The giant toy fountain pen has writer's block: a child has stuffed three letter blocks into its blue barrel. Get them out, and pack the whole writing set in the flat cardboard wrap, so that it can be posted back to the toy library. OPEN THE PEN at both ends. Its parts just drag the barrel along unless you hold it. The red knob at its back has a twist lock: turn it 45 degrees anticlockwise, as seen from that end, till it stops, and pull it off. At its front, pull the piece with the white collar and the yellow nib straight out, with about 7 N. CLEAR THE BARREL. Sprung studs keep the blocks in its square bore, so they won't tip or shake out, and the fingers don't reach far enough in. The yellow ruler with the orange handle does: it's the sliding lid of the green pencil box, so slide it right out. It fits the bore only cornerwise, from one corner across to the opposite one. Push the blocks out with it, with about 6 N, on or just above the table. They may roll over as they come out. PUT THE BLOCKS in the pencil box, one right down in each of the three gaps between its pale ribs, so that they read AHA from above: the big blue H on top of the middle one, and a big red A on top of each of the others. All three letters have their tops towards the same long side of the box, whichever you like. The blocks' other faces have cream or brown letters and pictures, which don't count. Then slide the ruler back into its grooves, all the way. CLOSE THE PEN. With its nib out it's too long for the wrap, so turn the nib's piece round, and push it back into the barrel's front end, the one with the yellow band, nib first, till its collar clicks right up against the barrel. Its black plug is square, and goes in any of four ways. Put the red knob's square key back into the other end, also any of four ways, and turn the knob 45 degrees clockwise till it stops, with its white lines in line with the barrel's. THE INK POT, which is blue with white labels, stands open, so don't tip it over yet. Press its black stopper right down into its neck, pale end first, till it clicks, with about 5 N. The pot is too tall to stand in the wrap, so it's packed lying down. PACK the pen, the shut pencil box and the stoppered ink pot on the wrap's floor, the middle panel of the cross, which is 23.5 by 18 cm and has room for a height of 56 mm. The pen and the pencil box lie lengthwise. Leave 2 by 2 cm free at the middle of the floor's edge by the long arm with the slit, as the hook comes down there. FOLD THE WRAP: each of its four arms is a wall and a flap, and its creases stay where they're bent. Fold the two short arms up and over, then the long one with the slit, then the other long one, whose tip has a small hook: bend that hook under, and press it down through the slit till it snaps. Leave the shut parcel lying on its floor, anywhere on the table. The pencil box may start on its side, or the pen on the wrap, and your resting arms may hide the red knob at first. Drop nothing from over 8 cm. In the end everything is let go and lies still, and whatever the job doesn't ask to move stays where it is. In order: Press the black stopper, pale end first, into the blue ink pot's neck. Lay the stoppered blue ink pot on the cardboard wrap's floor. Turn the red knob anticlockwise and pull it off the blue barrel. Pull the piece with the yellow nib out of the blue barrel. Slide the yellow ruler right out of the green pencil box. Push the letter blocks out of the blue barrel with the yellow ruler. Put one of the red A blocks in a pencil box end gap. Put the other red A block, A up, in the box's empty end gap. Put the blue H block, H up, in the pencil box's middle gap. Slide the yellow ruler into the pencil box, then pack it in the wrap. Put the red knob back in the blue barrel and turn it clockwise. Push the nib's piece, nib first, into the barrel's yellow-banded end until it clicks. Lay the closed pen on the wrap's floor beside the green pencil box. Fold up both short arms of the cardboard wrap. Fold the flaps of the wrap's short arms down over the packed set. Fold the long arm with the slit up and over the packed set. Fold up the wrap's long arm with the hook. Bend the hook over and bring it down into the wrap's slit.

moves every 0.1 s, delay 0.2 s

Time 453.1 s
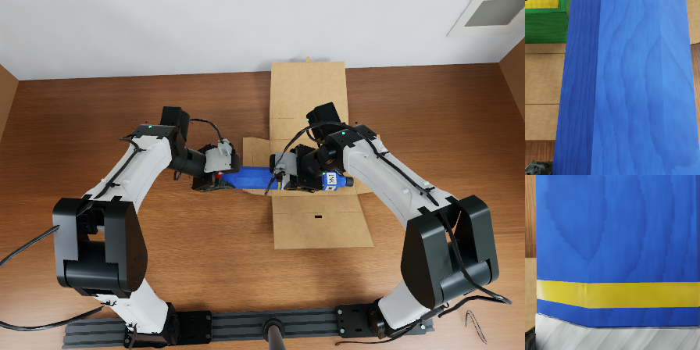C568 R513679316447585503503499600053 L480678317569572499500499400053

R504500498 L504498500501501499490
R502498499500500500490 L504498500
R502498499 L504498500
R502498499 L504498500
R502498499 L504498500
R502498499 L504498500
R502498499 L504498500
R502498499 L503498500
R502498499 L503498500
R502498499 L503498500
R502498499 L503498500
R502498499 L503498500
R501498500 L502498500
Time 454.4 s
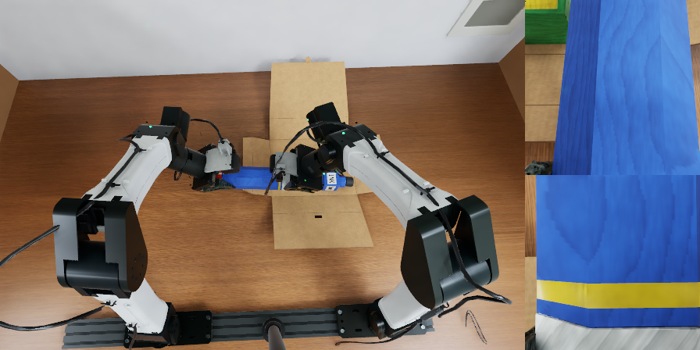C568 R513679316448585502503500600053 L480678317569572498499499400053

R501498500 L502498500
R500498500 L501498500
R500498499 L502498500
R500498500 L501498500
R500498500 L501498499
R500498500 L501498499
R500498500 L501498499
R500498500 L501498499
R500498500 L501498499
L513489507500501498490
L524479514501501497490
R500498500 L533479525502501497490
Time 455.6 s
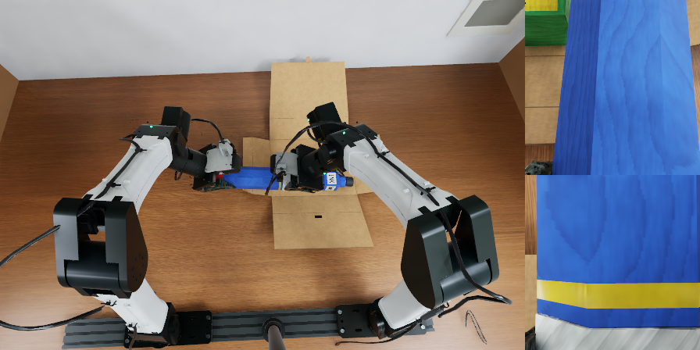C568 R514679316448585502504500600053 L481678317569572498499499400053

R496499498 L540482532502500496490
R490502493499497500490 L544486536501499494490
R482501488498494502490 L537486529500497494490
R474499483497492506490 L540484532499495493490
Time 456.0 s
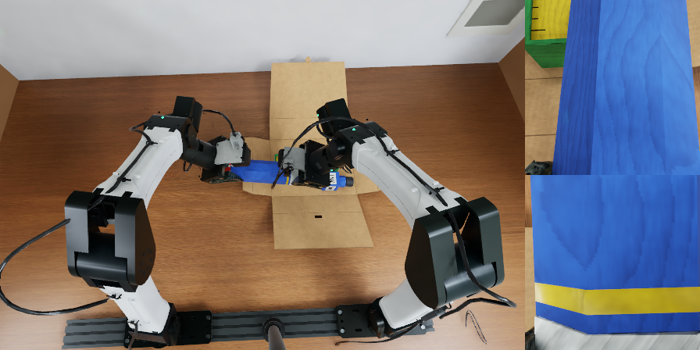C568 R521679321452588508510496599053 L487677323567574498494502400053

R467497479496490509490 L544482536498493493490
R463497476495489511490 L551481541497492492490
R456495471493487513490 L543481534495490491490
R447494466492485516490 L546479534494488490490
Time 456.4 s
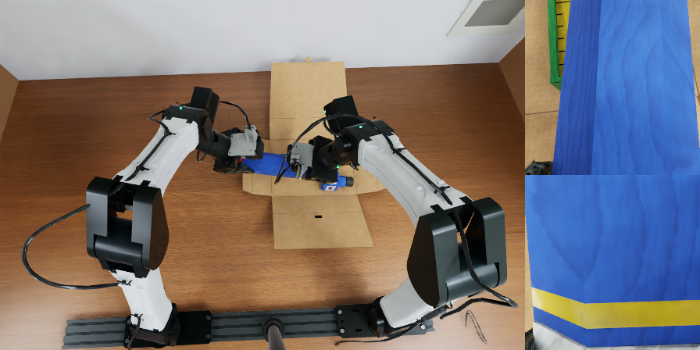C568 R528680325462591516517490598053 L495678330566575498488507401053

R440493462491483518490 L550478537492486490490
R437493460490481520490 L557477542491485490490
R430493455488479523490 L561476544490483490490
R422494450487477526490 L563474546489481489490
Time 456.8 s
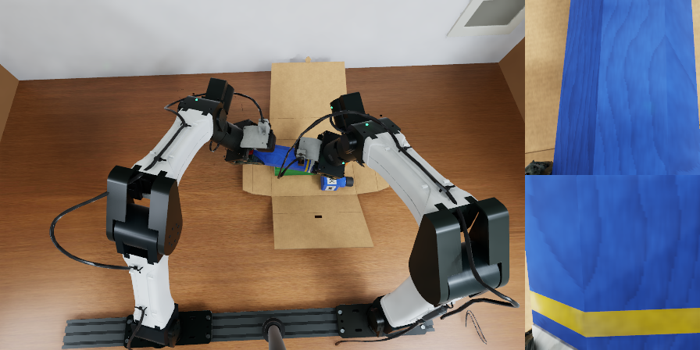C568 R534680330471593522522484596053 L501680336566575497484510402054

R415495445485474529490 L554473538489480489490
R407496439483472531490 L553471535488480488490
R402496435482470534490 L551475533489480487490
R398497434481469535490 L550481534490479487490
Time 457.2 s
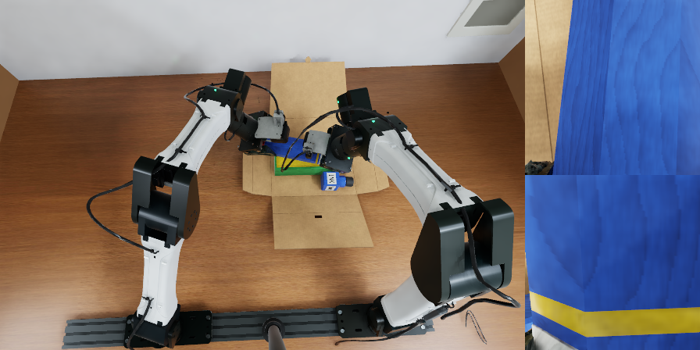C568 R541679334481594529527477593053 L508682343565576497482511402055

R396497431480468537490 L547480530489479487490
R393497430479468539490 L542483526488479488490
R388497428478467541490 L536486522487479490490
R385497428478467543490 L533488520486478491490
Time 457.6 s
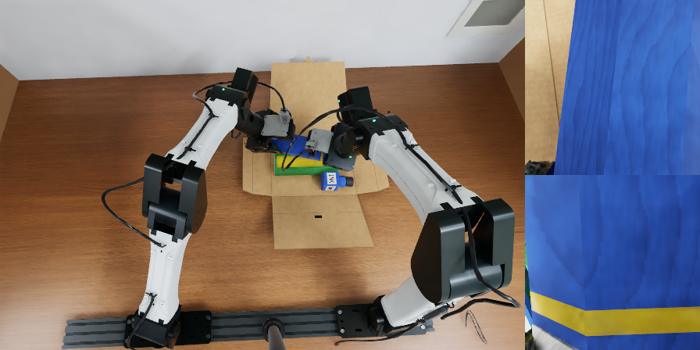C568 R544679335489594532528473592053 L512685345567575496481512402056

R384496427477467544490 L530490518486478492490
R383496427477467544490 L529491517486478493490
R382496427477467545490 L527491517485478493490
R381496427476467546490 L525485518486478493490
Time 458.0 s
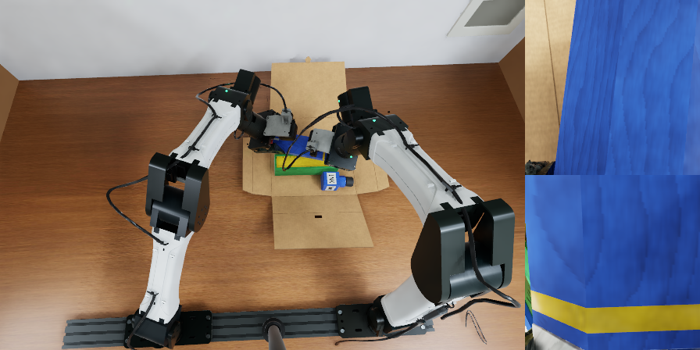C568 R545679336491594532527471592053 L514686346568573496482512402056

R381496426476467546490 L524479520487478493490
R381496426476467546490 L523479520487478493490
R381496426476467546490 L524479520487478493490
R381496426476467546490 L524479520487478493490
R381496426476467546490 L524480520487478493490
R381496426476467546490 L524479520487478493490
R381496426476467546490 L524479520487478493490
R381496426476467546490 L524479520487478493490
R381496426476467546490 L524479520487478493490
R381496426476467546490 L524479520487478493490
R381496426476467546490 L524479520487478493490
R381496426476467546490 L524479520487478493490
R381496426476467546490 L524479520487478493490
R381496426476467546490 L524479520487478493490
R381496426476467546490 L500500500500500500490
R381496426476467546490
R382496428477468546490 L502499502
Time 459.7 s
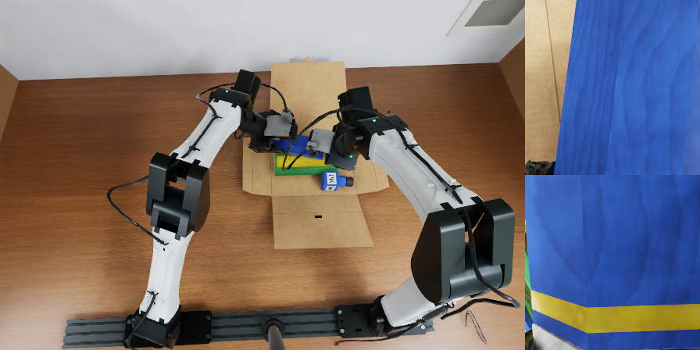C568 R545679335491594532526472592053 L514686346568573496481512403056

R390497431478468543490 L508498503
R394497432479468541490 L513503501500496501490
R395497432479468541490 L515501503499494500490
R395497432479468541490 L520496508496490499490
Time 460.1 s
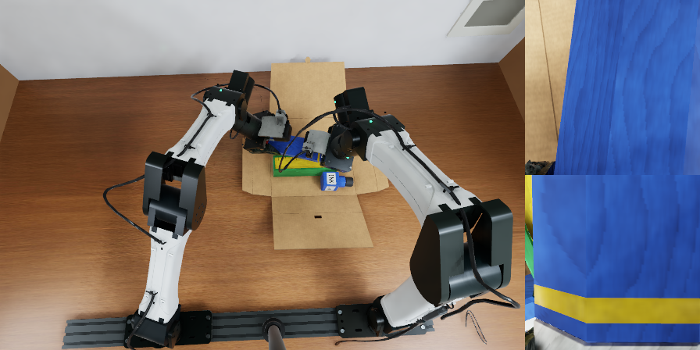C568 R541679334486594530527474593053 L511686345569572494479512403056

R396497432479468541490 L526490514493485498490
R396497432479469541490 L531484519490480496490
R396497432479468541490 L535479523488476495490
R395497432479468541490 L536478524487475494490
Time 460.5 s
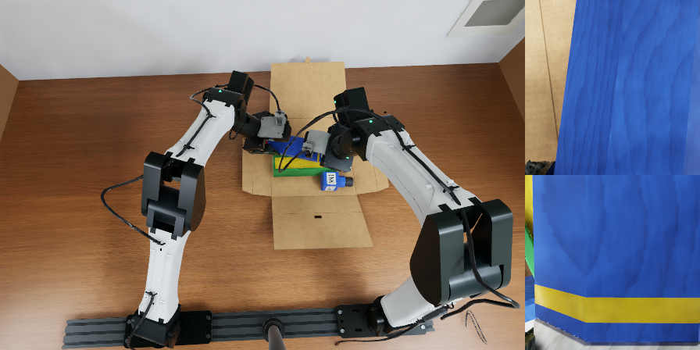C568 R541679334486594530527474593053 L511686345569572495480512403056

R393498430478468541490 L533478523486476494490
R391498429477469542490 L531478522486477494490
R389498429477469542490 L530477522487477494490
R388498428477468543490 L528476521487477493490
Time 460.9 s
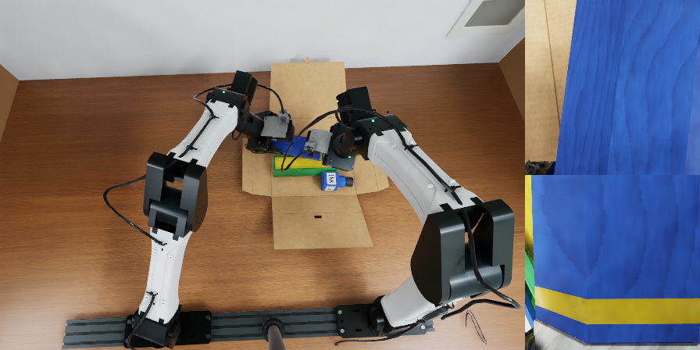C568 R543679335488594532526472592053 L513687346569573496481512403057

R387498428477468543490 L527476521487477494490
R387498428477468543490 L527476520487477494490
R387498428477468543490 L527476521487477493490
R387498428477468543490 L526476520487477493490
R387498428477468543490 L527476520487477493490
R387498428477468543490 L526476520487477493490
R387498428477468543490 L526476520487477493490
R387498428477468543490 L526476520487477493490
R387498428477468543490 L526476520487477493490
R387498428477468543490 L526476520487477493490
R500500500500500500490 L500500500500500500490
hold
R494501497 L502499502
R493501497 L502499502
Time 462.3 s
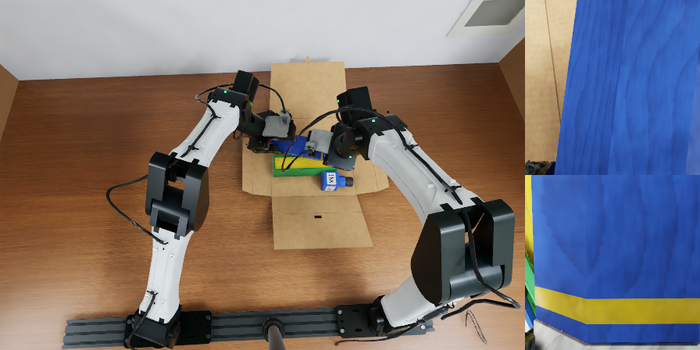C568 R544679335489594532526472592053 L513687346568573496481512403057

R493501496 L504497504499497499490
R493501496 L509493507496493498490
R493502495498498502490 L510491508495491498490
R493502495498498502490 L510491508495492498490
R491502494498498502490 L508491507495492498490
R489502494498498503490 L507491508496492498490
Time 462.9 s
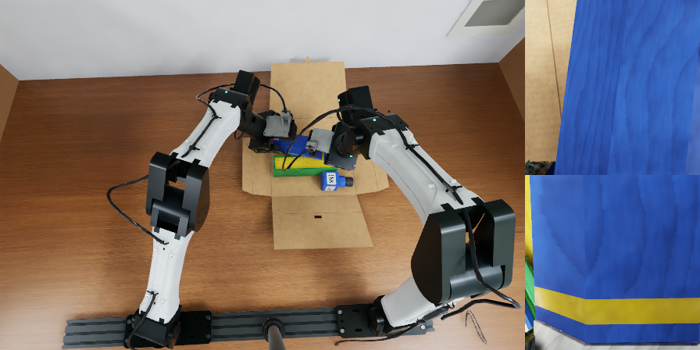C568 R545679335490594532526472592053 L514687346569573496482512402057

R489502494498498503490 L506491508496492498490
R489503494498498503490 L506492507495492498490
R488503494498497503490 L505492507495492498490
R488503494498497503490 L505492507495493498490
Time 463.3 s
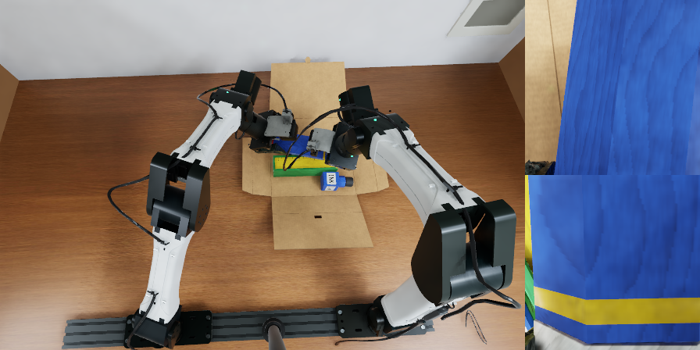C568 R545678336491594532526471592053 L514687346569572497482512402057

R488503493498497503490 L505492507495493498490
R488503494498497503490 L505492507496493498490
R488503494498497503490 L505492508496493498490
R488503494498497503490 L505492507495493498490
R488503494498497503490 L505492507496493498490
R488503494498497503490 L505492508496493498490
R488503494498497503490 L505492507495493498490
R488503494498497503490 L505492507496493498490
R488503494498497503490 L505492507496493498490
R488503494498497503490 L505492507495493498490
R488503494498497503490 L505492507495493498490
R488503494498497503490 L505491507496493498490
R488503494498497503490 L505491507496493498490
R488503494498497503490 L506491508495492498490
R488503493498497503490 L508491508495491497490
R488503494498497503490 L510490509495491497490
R487503493498497504490 L509490508494491497490
R485504492497497504490 L507491508494491498490
R485504492497497504490 L507491508494491498490
R485504492497497505490 L507491508494491498490
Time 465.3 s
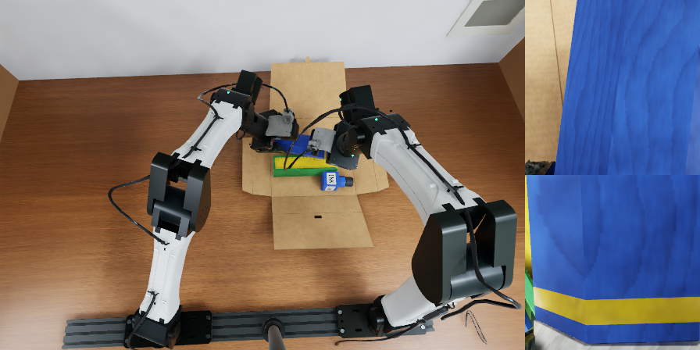C568 R546678336492594533526470592053 L515686347569572497483513402057

R485504492497497505490 L507491508494491498490
R485504492497497505490 L507491508495491498490
R484504492497497505490 L506491508495491498490
R484504492497497505490 L506491508494491498490
R484504492497497505490 L506491508494492498490
R484504492497497505490 L506491508495492498490
R484504492497497505490 L506491508495492498490
R483504492497496505490 L506491508495492498490
R483504492497496505490 L506491508495492498490
